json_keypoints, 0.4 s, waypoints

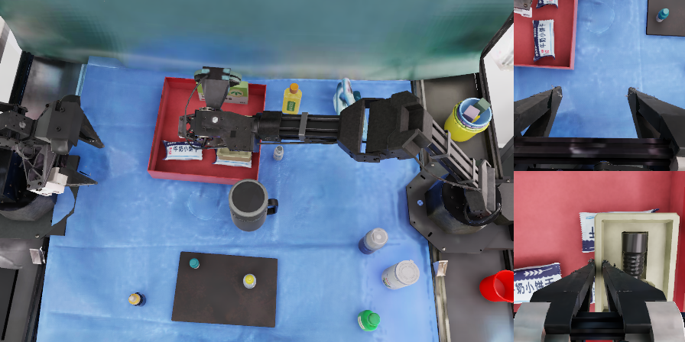R 149 56 64, 37 -5 -93, -7 -100 2, 5. L 1 261 236, 1 -53 -85, -100 1 -2, 64. Camera -272 -29 942, 35 0 -94, 3 -100 1
{"right": {"points": [104.8, 62.4, 175.1, 150.2, 69.2, 63.5, 148.4, 43.8, 64.1]}, "left": {"points": [-0.2, 323.8, 338.3, -41.4, 261.3, 235.5, 42.7, 260.1, 236.9]}}

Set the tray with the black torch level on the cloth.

{"right": {"points": [81.8, -18.2, 243.9, 126.8, -10.4, 132.5, 125.6, -30.4, 132.4]}, "left": {"points": [-0.8, 323.7, 339.2, -42.7, 261.2, 236.5, 42.6, 260.0, 237.8]}}
